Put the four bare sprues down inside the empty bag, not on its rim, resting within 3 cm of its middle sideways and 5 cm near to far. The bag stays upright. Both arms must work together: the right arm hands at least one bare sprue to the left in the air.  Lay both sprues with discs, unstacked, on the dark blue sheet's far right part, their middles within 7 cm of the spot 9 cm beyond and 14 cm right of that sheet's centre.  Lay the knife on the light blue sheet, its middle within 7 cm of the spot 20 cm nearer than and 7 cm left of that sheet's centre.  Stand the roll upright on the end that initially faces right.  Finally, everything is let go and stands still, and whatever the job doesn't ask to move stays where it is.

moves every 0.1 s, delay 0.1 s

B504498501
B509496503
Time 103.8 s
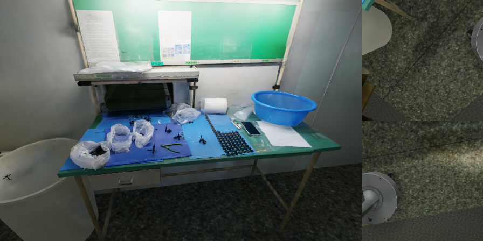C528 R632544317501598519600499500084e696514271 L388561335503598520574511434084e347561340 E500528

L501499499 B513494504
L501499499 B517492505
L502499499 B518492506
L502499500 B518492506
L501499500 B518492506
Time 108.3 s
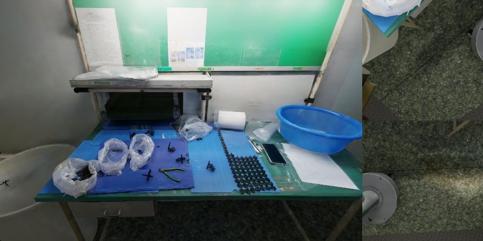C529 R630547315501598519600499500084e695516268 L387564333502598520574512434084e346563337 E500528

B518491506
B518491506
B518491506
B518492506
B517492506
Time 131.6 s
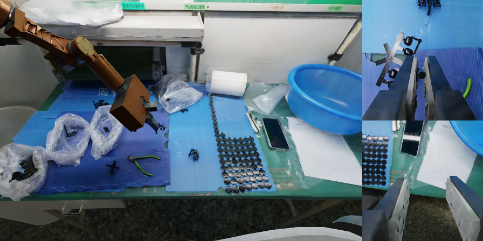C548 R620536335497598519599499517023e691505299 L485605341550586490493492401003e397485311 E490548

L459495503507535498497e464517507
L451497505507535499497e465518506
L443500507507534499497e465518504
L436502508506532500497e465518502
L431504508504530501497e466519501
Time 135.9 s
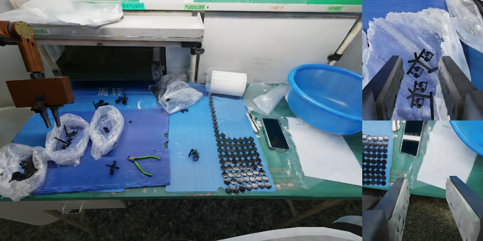C548 R620536335497598519598499517023e691505300 L398611345506588453401500487022e355510313 E490548

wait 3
L508500499500501499500e504497501
L531501496502506497500e519489506
L557502490503511494500e539479510
L576503482504515493500e558469511
L581507474505516495500e573463507
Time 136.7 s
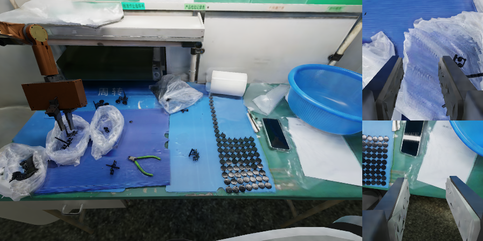C548 R620536335497598519598499517023e691505299 L414612342507589455400506497022e366505315 E490548

L576510467506515497500e583460500
L562514464506512499500e586461491
L545517467507509502500e585465483
L527518474509506505500e579471477
L511516482510503506500e567477475
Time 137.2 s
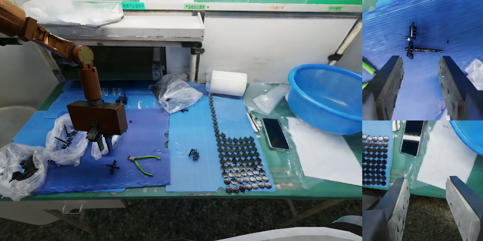C548 R620536335497598519599499517023e691505299 L446619325501594465402508520022e405487313 E490548

L501511490509501505500e550484478
L498506496505501503500e530492486
L499502499e512498495
hold
hold
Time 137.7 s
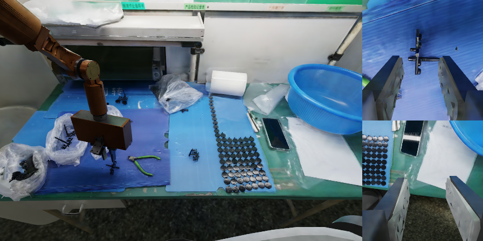C548 R620536335497598519599499517023e691505299 L448623321495596474403501523022e425481305 E490548

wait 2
L501511497e505506503
L502530491500501500500e509518511
L501533489e509521513
L500518493e504512507
L500504498
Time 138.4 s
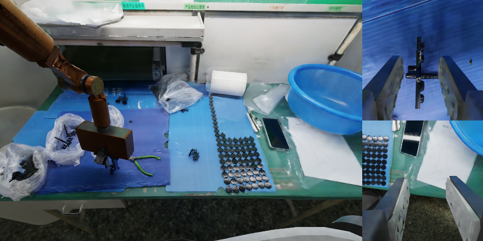C548 R620536335497598519598499517023e691505299 L448633318494596474403500524022e428486308 E490548

hold
hold
hold
L500500500500500500478
L501500500500500500478
L500500500500500500493
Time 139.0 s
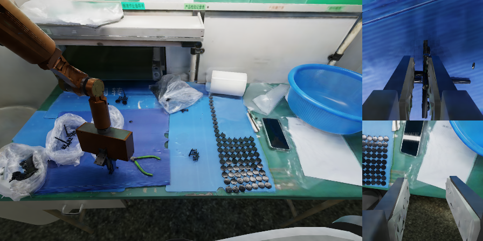C548 R620536335497598519598499517023e691505299 L448634318494596474403500524007e428486308 E490548

L500500500500500500493
L500500500500500500493
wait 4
L500481501e499486490
L500444501e492460471
L501436501e489456466
L501466502e493477481
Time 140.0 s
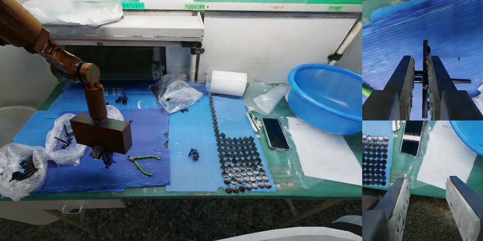C548 R620536335497598519598499517023e691505299 L448620318494596474403500524007e427479303 E490548

L500493501
hold
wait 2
L498499501500502500493e500499499
L493498503501508500493e494498501
L485496507501515499493e484498503
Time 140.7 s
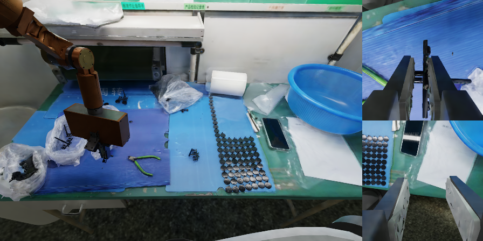C548 R620536335497598519598499517023e691505300 L448614318493597475404500527007e424474299 E490548

L478494511500521497493e476498505
L472493515500526497493e469498506
L466493518501530497494e464499506
L462494521501534498493e460499506
L459494524501535499494e457501505
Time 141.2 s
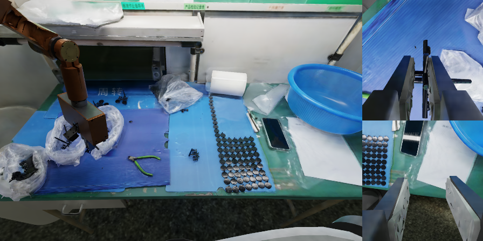C548 R620536335497598519598499517023e691505300 L433612326487597481427503568007e410473301 E490548

L457494526501535499494e456502504
L456495527502534500494e456503502
L457495527502532501494e458504500
L460496525501530502494e461505500
L464497523501526502494e466506499
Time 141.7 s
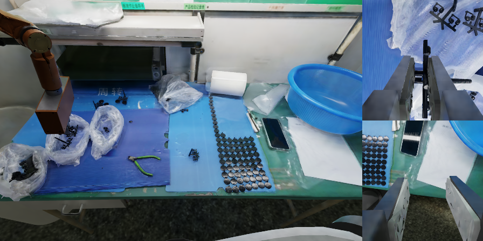C548 R620536335497598519598499517023e691505300 L411609340478597495483501598007e389474303 E490548

L470497519501521502494e472505498
L477498514501515502494e479504498
L486499508501508501494e488503499
L495500503e496501500
hold
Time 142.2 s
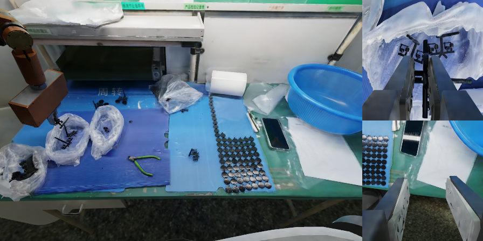C548 R620536335497598519598499517023e691505300 L399608347474597503512500599007e378477303 E490548

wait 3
L500519502e506510511
L499556504e516531530
L498566500e518538534
L499536497e510522518
L500508499
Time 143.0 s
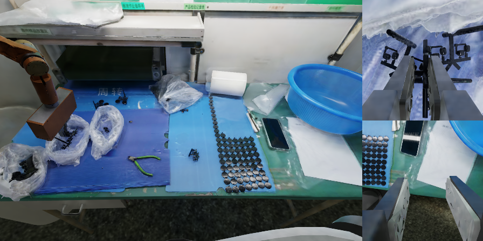C548 R620536335497598519598499517023e691505300 L398626348475597503512500599007e382486311 E490548

hold
hold
hold
hold
L500500500500500500516
